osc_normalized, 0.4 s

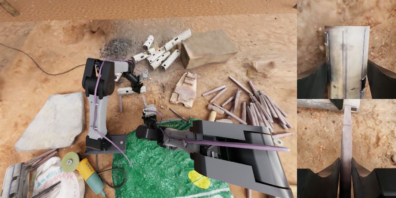R 181 1 116, 90 21 -38, 22 -97 -2, 18. L 389 62 30, -21 -58 -79, -95 -8 31, 60. Camera 57 3 671, 36 -3 -93, -4 -100 1

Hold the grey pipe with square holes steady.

[0.049, 0.004, -0.047, -0.013, 0.010, 0.000, 1.00, 0.003, 0.077, -0.171, 0.091, 0.058, -0.116, 0.55]
